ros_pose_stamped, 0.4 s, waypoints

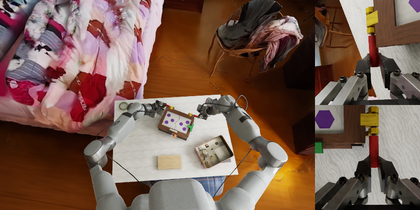R 576 -259 90, 16 30 -94, 90 -44 1, 12. L 687 -38 85, 44 -61 -66, -63 32 -71, 12. Camera 49 49 1391, 44 -2 -90, -6 -100 -1
right_pose: {position: {x: 0.5764, y: -0.2586, z: 0.0898}, orientation: {x: -0.837, y: -0.520, z: -0.148, w: 0.088}}
right_gripper: {position: 0.0122}
left_pose: {position: {x: 0.6867, y: -0.0379, z: 0.0855}, orientation: {x: -0.418, y: 0.809, z: -0.409, w: 0.060}}
left_gripper: {position: 0.0123}

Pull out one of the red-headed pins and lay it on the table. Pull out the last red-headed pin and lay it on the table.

right_pose: {position: {x: 0.5637, y: -0.2845, z: 0.0900}, orientation: {x: -0.839, y: -0.516, z: -0.147, w: 0.093}}
right_gripper: {position: 0.0000}
left_pose: {position: {x: 0.6996, y: -0.0117, z: 0.0853}, orientation: {x: -0.426, y: 0.807, z: -0.406, w: 0.058}}
left_gripper: {position: 0.0000}
